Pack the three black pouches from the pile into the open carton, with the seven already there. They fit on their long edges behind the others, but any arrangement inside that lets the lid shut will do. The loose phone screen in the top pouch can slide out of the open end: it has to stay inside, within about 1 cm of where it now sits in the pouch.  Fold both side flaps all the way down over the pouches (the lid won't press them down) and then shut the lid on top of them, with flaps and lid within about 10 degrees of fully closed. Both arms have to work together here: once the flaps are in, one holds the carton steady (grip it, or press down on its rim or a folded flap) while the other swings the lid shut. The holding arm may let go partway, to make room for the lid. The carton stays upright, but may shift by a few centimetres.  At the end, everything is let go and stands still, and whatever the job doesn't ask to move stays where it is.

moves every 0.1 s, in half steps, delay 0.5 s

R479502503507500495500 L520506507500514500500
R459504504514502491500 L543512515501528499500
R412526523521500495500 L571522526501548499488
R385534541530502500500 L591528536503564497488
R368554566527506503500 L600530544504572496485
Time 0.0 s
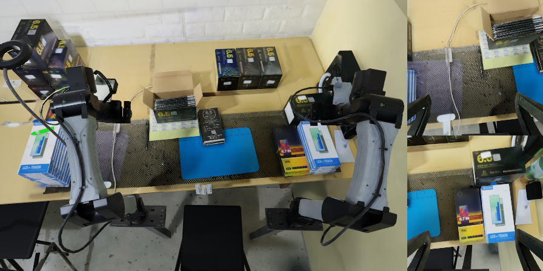C562 R596663353500587549600501500098 L425664355501588548600500498098

R364566588526510504500 L603530547505574494491
R363564595529512507500 L606520550511576494487
R361562595532514507500 L609508549517578493491
R357552590534512510500 L610508548515580492487
R353544588537510512500 L610512545514580494491
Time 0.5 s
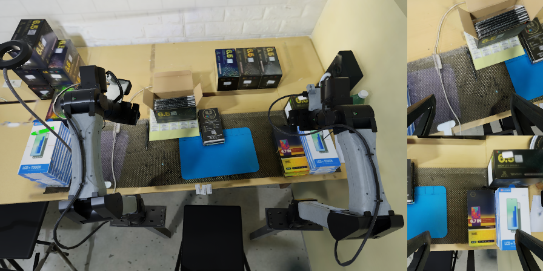C562 R576673355497586551599497511098 L436668359513588545596500472083

R360546584536510514500 L608514535508580491487
R364550579535508512500 L607516524504580490491
R369546576533508514500 L594508518504572490491
R372540576533508517500 L584506511502562491495
R394558564526508516500 L564502501500548492495
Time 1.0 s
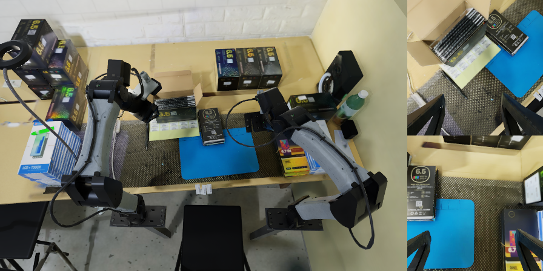C562 R545691368495581559599495516098 L455675367534588534573499432062

R411572554521510513500 L549498493500538492500
R433566545518510513500 L531496490497526492500
R447558535515510511500 L519494488495520493500
R460536529515508511500 L515496492495512493500
R469524523513508509500 L512502495495508493500
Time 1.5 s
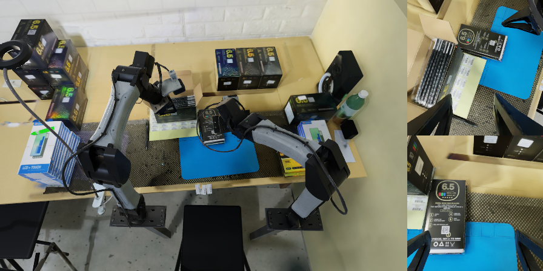C562 R519709378492574566598495518098 L472680375546586521540501408048

R472514516510504509500 L511504494495506493500
R475510510506502511500 L511504494494506492500
R478506507503500508500 L511506494494506492500
R482504502502500507500 L511506494494504492500
R483506501500500508500 L512506492493504493500
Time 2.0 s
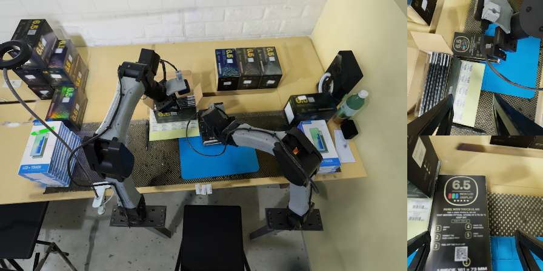C562 R511724382492572569599496516098 L474680376548586518531503405047

R482506500500500508500 L512508492493504493500
R482506500499500507500 L511506494494504495500
R484506499500500506500 L511506494494504495500
R484506499 L511506494494504495500
R484506499 L508508494493504493500
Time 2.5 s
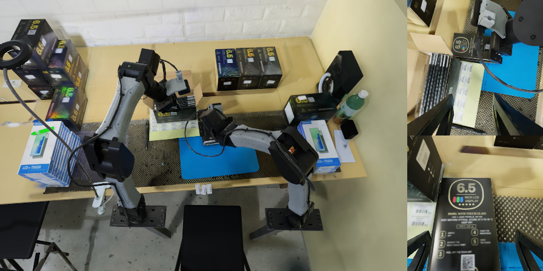C562 R509724383491571570599498516098 L474680376549586518530503405046

R484506499 L508508494493504493500
R484506499 L511506494494504495500
R487504499 L512506492494504495500
R490500502 L511506494493504493500
R494496503 L508506494493504493500
R497496503 L510506492493504493500
R497496503 L511506494494504495500
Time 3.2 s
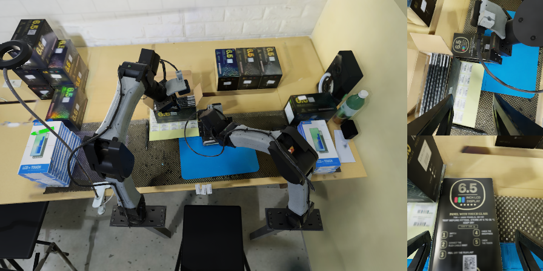C562 R508725383490571570599499516098 L474680376549586518530503405046

R497498503 L512504492494504495500
R497498503 L510504492494504495500
R497498503 L508504494494504495500
R497498503 L508504494494504495500
R497498503 L510504492494504495500
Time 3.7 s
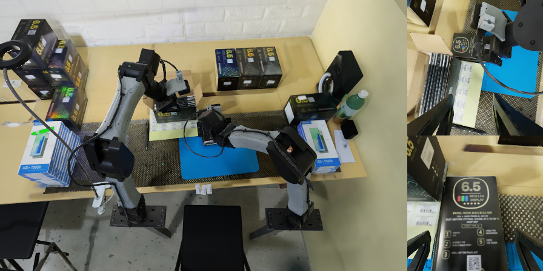C562 R507726383489570570599500516098 L474680376549586518530503405046

R497496503 L510504492494504495500
R499496501 L510506492493504493500
R499496501 L508504494494502495500
R499496501 L510504492494504495500
R504494501504504498500 L510504492494504495500
R510494501507506495500 L508504494494502495500
R506496497504504498500 L508504494494502495500
R501500493501502499500 L510504492494504495500
R503502494 L510504492493504493500
R503504494500500500500 L508504494494502495500
R504504496 L510504492494502495500
R504504496 L510504492494504495500
R505506494 L508504494494504495500
R508506494 L508504494494502495500
R508506494 L510504492494504495500
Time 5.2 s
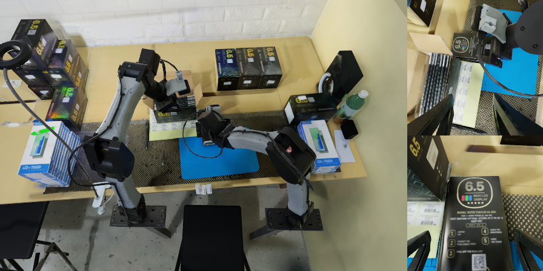C562 R506725382488570570599501516098 L474680376549586518530503405046

R508506494 L510504492494504495500
R507506493 L508504494493502493500
R507506493 L508504494494502495500
R508506494 L510504492494504495500
R508506494 L510504492494504495500
R508506494 L510504492493504493500
R508506494 L510504492494502495500
R508506494 L510504492494504495500
R507504495 L510504492494504495500
L508504494494502495500
R500496500 L510504492494502495500
R500494500 L508504494494502495500
R500494500 L508504494494502495500
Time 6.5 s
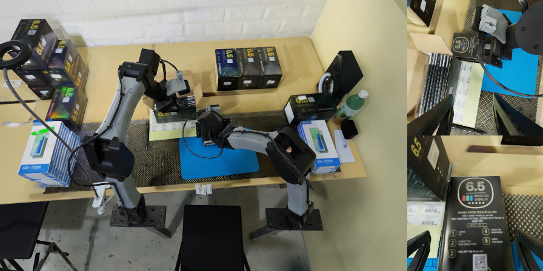C562 R506726382488570570599501516098 L474680376549586518530503405046

R500494500 L510504492493504493500
R500494500 L510504492493502493500
R500494500 L510504492494504495500
R500494500 L510504492494504495500
R501494501 L510504492494504495500
R501496501 L508504494494502495500
R503502500499500499500 L510504492494504495500
R504508498 L508504494494502495500
R506516497496500496500 L508504494494502495500
R507524495495500493500 L508506494494502495500
R506528497495500493500 L508504494494502495500
R507532495494500492500 L508504494494502495500
R507532495495500493500 L508506494494502495500
R507526495495500493500 L508506494494502495500
R506522497497500494500 L508506494494502495500
R506520497496500496500 L507506495494502495500
R506520497496500496500 L507506495494502495500
R506520497497500494500 L505506494496502496500
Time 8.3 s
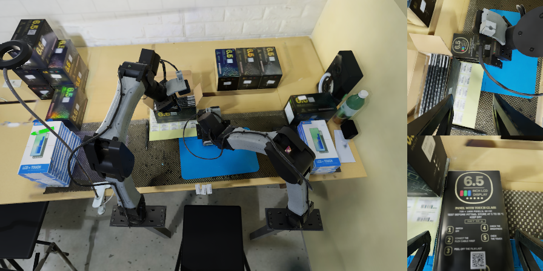C562 R506728381489571569599500516098 L474680376549585517530502405046

R506520497497500494500 L505504494
R506520497497500494500 L505504494
R506520497496500496500 L504504496
R506520497496500496500 L504504496
R506518497 L504504496
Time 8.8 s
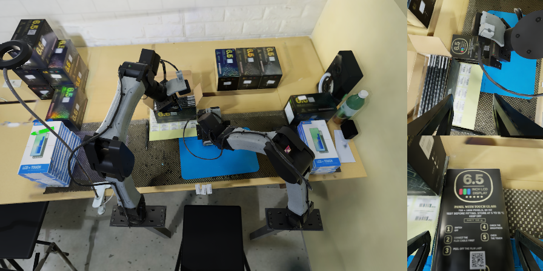C562 R507728381489571569599500516098 L475680376550585517529501404046

R504516498 L504504496
R504514498 L504504496
R504514498 L504502496
R504514498 L503502497
R504514498
R504514498
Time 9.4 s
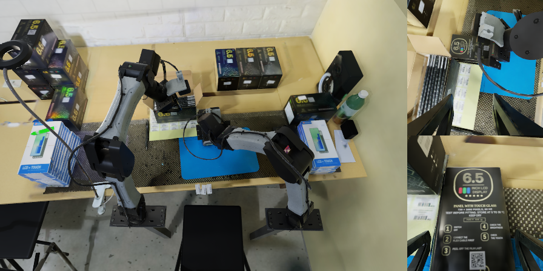C562 R507729381489571569599500516098 L475681375550585516529501404046

R504514498
R504514498
R504512498
R504508498
R503504500
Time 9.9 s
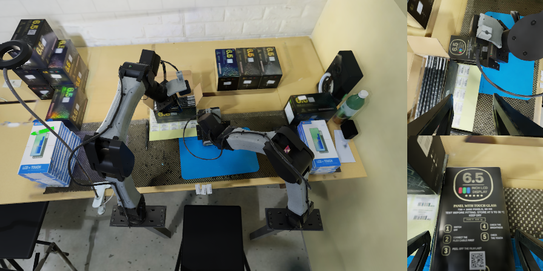C562 R507729381489572569599499516098 L475681375551584515529500404046

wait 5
R503502500499500499480
R501500499499500499480
R501500499499500499488
R501500499499500499488
R503500500499500499488
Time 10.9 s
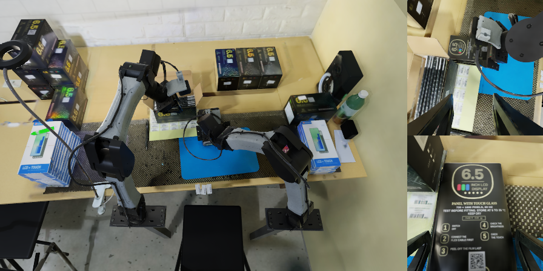C562 R507731381490572568599499516098 L476681375551584515529500404046

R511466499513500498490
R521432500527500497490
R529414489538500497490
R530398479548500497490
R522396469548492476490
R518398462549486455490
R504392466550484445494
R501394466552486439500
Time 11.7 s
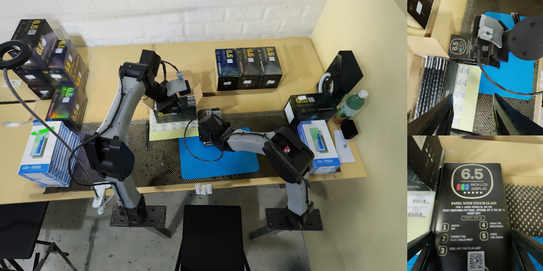C562 R510730379491570571599496516091 L476681375551584515529500404046

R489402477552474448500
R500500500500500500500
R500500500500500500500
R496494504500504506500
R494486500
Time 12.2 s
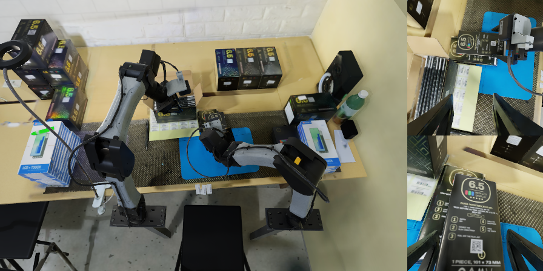C562 R511721369498556583591467525079 L476681375551584515529500404046

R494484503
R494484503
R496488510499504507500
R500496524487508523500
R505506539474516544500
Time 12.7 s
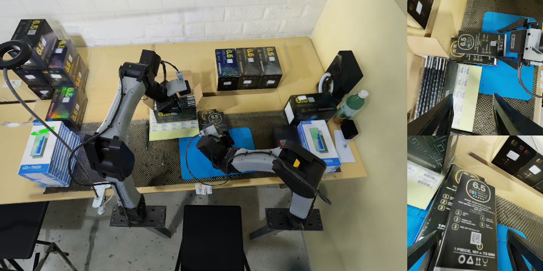C562 R511722367498553585586459529079 L476681375551584515529500404046

R507508552464524561500
R506506551460528566500
R497504533465522557500
R486500512477512538500
R483496501487506523500
R483490501494502513500
R485484505499502510500
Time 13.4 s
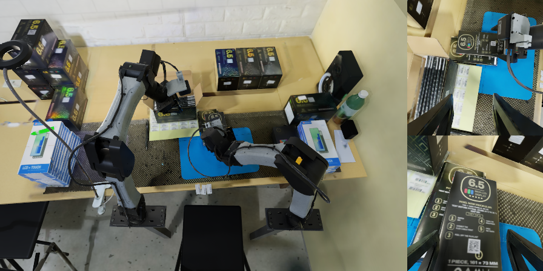C562 R515724373494564576596483523079 L476681375551584515529500404046

R485480508502500507500
R486480509502500507500
R488480511503500506500
R488480511503500506500
R489478509
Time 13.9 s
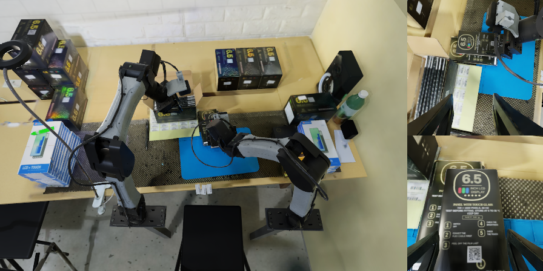C562 R514727374488571569598499518079 L476681375551584515529500404046

R489478509
R488478511
R488478511
R489478509503502506500
R489478509
R497480516503504506520
R504480522503506506520
R498480520504504504510
R494482516504502504500
R489480512
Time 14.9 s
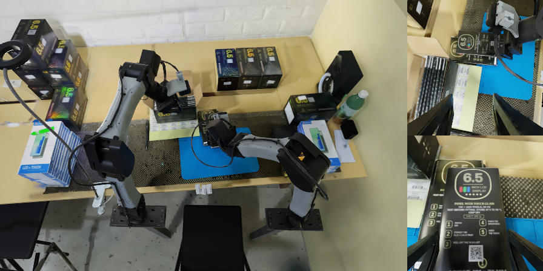C562 R514727374488571569598499518078 L476681375551584515529500404046

R489478512504500504500
R488478511503500506500
R488478511503500506500
R488478511504500504500
R488476511504500504500
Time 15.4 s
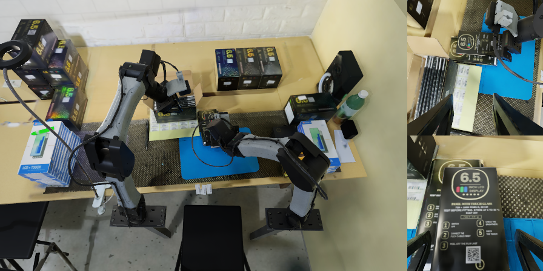C562 R515728374489572569598499517098 L476681375551584515529500404046

R488476511504500504500
R489476512504502504500
R489476512504502504500
R489478512504502504500
R491478513504502504500
R491478513504502504500
R491478513504502504500
R491478513506502505500
R489478512506502505500
R492480512504502504500
R493480510504502504500
R493480510
R493482507
R495482509
R495482509
R495482509
